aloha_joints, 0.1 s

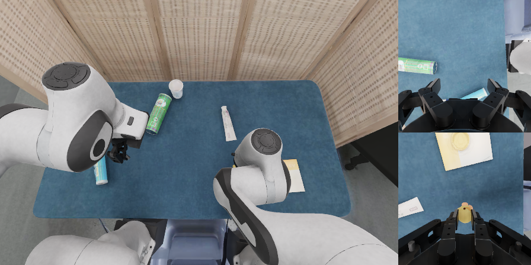R joints 10 -14 12 -163 6 149 62, 338 -123 140, 0 0 -100, -100 1 0, 22. L joints 0 -40 -1 -154 1 112 45, 321 249 309, -4 3 -100, -100 2 4, 85. Camera 183 6 877, 35 6 -94, 16 -99 0
[-0.004, -0.702, -0.017, -2.689, 0.017, 1.947, 0.788, 1.00, 0.171, -0.252, 0.208, -2.841, 0.100, 2.594, 1.082, 0.26]

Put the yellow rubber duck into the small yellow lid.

[-0.004, -0.702, -0.017, -2.689, 0.017, 1.947, 0.788, 1.00, 0.128, -0.273, 0.155, -2.866, 0.076, 2.598, 1.004, 0.00]
